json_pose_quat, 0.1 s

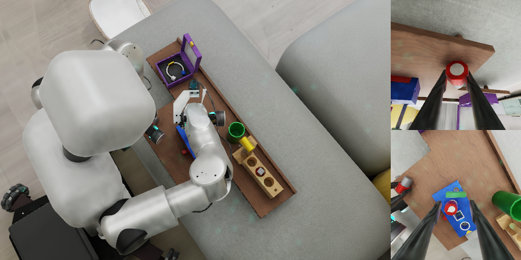R 285 20 164, 18 30 -94, 85 -52 0, 40. L 171 103 64, 33 11 -94, -31 95 0, 26. Camera 101 -280 1145, 16 26 -95, 85 -53 0
{"right": {"position": [0.285, 0.020, 0.164], "rotation": [0.086, -0.858, -0.482, -0.156], "gripper": 0.040}, "left": {"position": [0.171, 0.103, 0.064], "rotation": [0.175, -0.157, 0.972, 0.026], "gripper": 0.026}}

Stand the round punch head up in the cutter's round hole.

{"right": {"position": [0.284, 0.006, 0.166], "rotation": [0.084, -0.864, -0.464, -0.176], "gripper": 0.028}, "left": {"position": [0.170, 0.103, 0.073], "rotation": [0.171, -0.161, 0.972, 0.024], "gripper": 0.000}}
